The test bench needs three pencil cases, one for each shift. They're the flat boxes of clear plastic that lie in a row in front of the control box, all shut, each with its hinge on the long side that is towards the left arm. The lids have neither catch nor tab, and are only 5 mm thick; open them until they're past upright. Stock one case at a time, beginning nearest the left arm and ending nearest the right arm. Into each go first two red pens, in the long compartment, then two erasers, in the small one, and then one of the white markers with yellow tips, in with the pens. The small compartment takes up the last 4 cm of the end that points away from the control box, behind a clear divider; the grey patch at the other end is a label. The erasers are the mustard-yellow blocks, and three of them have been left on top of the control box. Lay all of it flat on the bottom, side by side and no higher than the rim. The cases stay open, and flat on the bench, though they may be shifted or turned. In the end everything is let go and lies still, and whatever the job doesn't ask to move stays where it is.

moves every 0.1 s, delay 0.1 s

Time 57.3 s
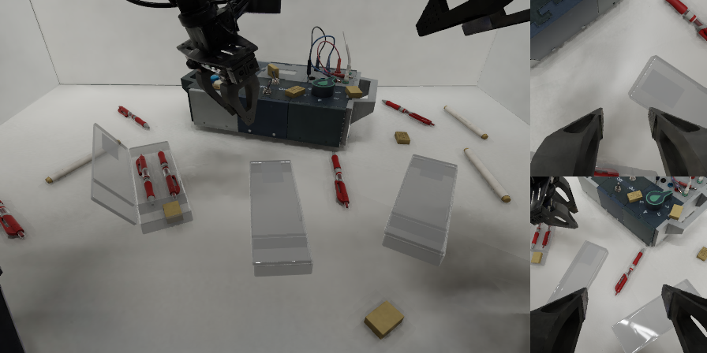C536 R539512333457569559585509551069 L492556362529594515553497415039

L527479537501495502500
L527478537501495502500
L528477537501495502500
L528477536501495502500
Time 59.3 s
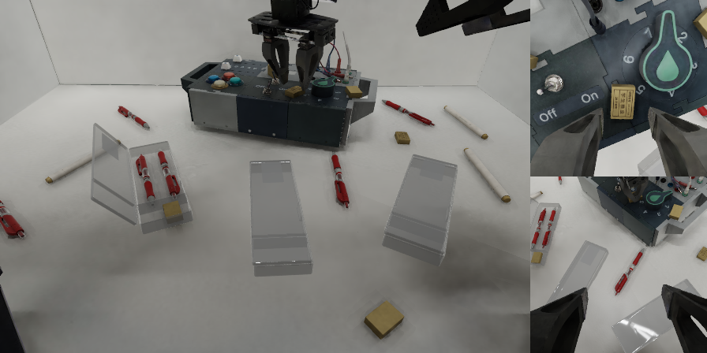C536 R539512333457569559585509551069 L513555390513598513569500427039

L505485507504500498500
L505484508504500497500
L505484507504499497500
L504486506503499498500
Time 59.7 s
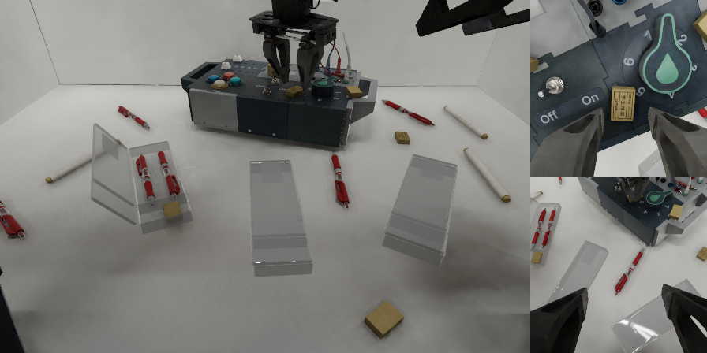C536 R539512333457569559585509551069 L514555391513598514569501427039

L503488504503500498500
L502490503
L501492502
L500494500
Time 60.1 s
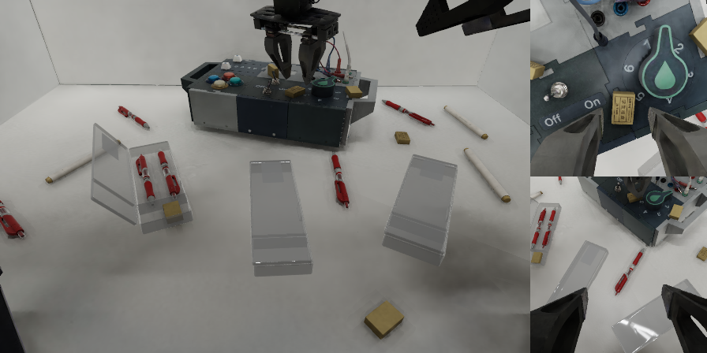C536 R539512333457569559585509551069 L514553392514598516569501428039

L500496500
hold
hold
hold
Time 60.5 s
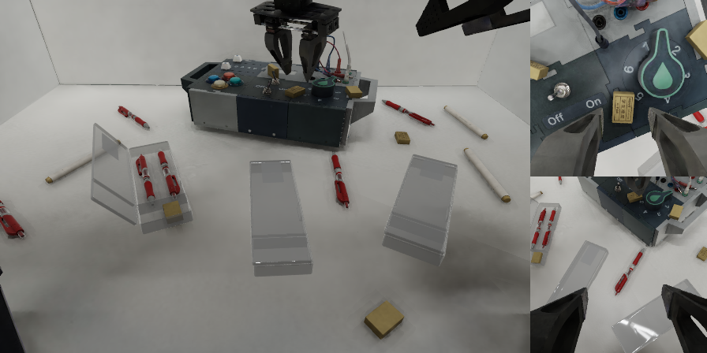C536 R539512333457569559585509551069 L515552392515597516569502428039

L499508499
L498514498499502500500
L498516498
L497517499499502501500
L497514499
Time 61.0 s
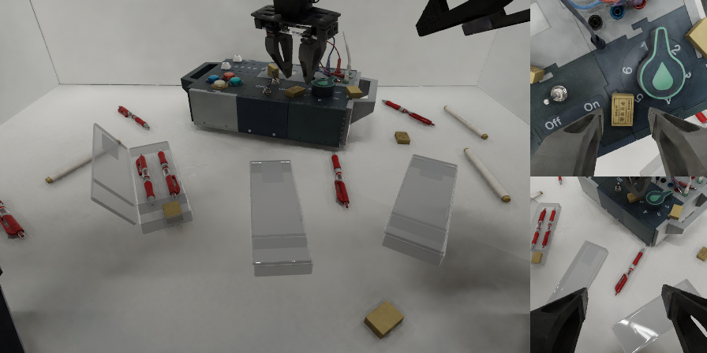C536 R539512333457569559585509551069 L515553392516597517567502426039

L496515499
L496518498
L496520498
L496520498
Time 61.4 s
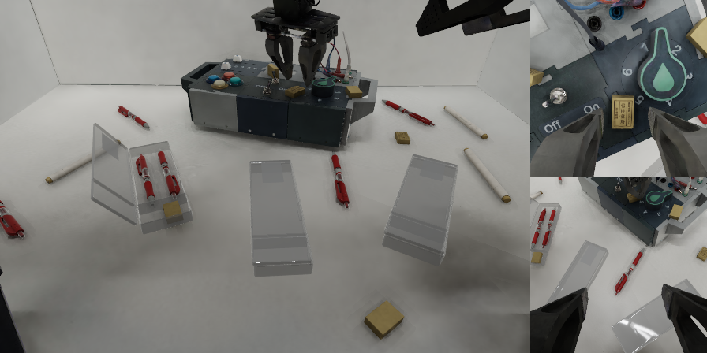C536 R539512333457569559585509551069 L515554392517597518567502426039

L496521498497500501500
L496521498497500501500
L495519498497499502500
L495518499497499502500
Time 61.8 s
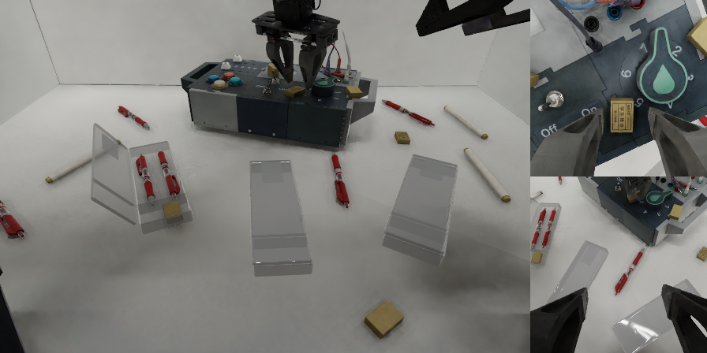C536 R539512333457569559585509551069 L515556392517597518566502425039

L495517499497499502500
L495515499498499502500
L495515499498499502500
L496514499
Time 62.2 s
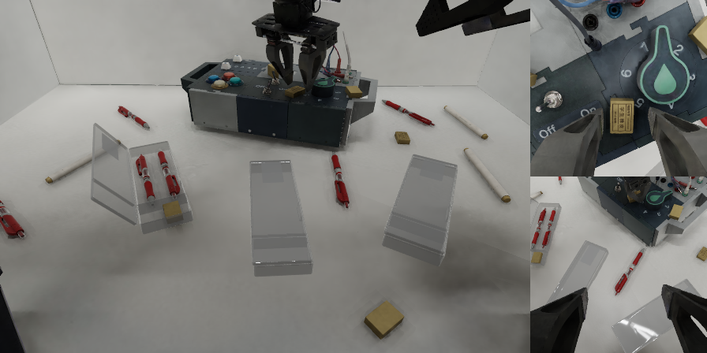C536 R539512333457569559585509551069 L515557392517597517566502425039

L496512499
L496507500
L497504500
L499502500
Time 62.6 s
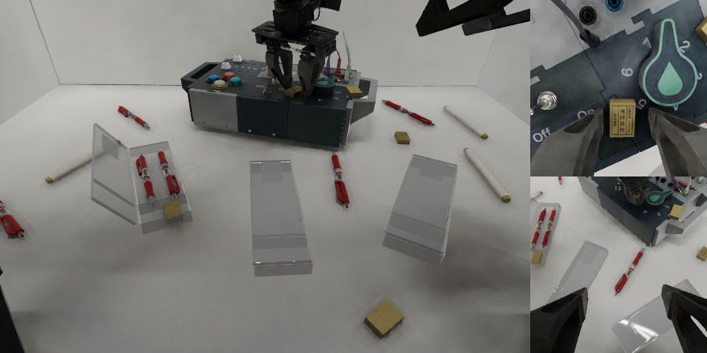C536 R539512333457569559585509551069 L515560391516598516566502425039

hold
hold
hold
hold
L499500500500500500461
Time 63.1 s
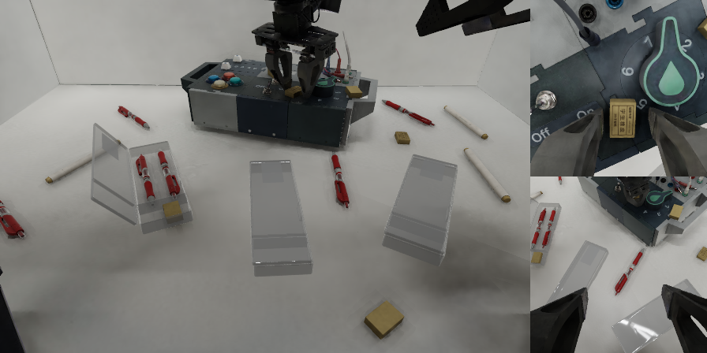C536 R539512333457569559585509551069 L515560391515598516566502425039

L499500500500500500461
L500500500500500500475
L500500500500500500479
L500500500500500500479
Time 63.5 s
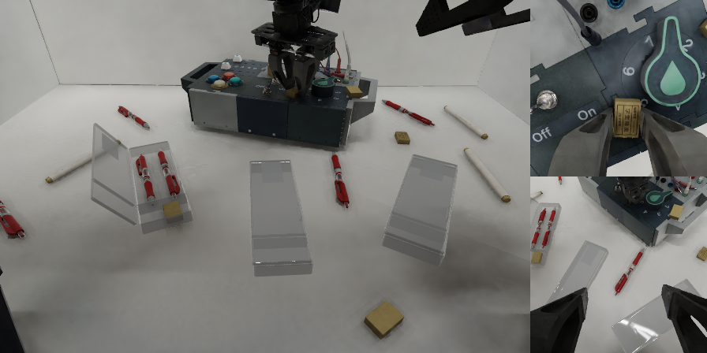C536 R539512333457569559585509551069 L514560391515598516567502425021

L500500500500500500479
L499491500
L497483500
L493471496499494500490
L490459493500489499490
L483463483500485499490
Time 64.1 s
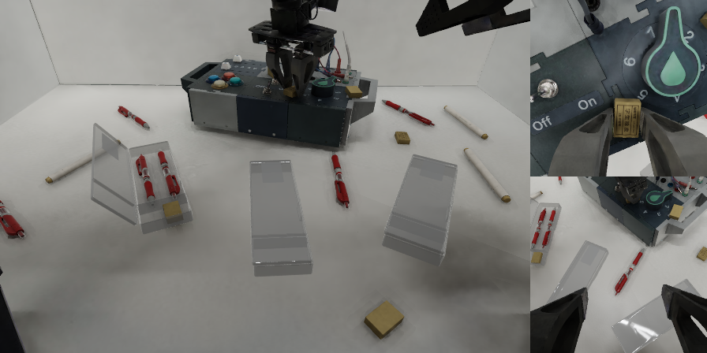C536 R539512333457569559585509551069 L512556389513598513571500430021

L478474475500484499490
L479485476500486499490
L479493475501487500490
L476498473501486500490
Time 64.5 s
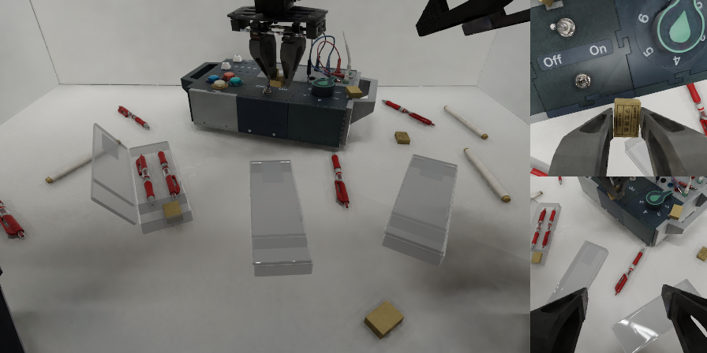C536 R539512333457569559585509551069 L506552381510599513582499443021

L475501472501486500490
L475502471500486500490
L475503470500486500490
L475504469500486500490
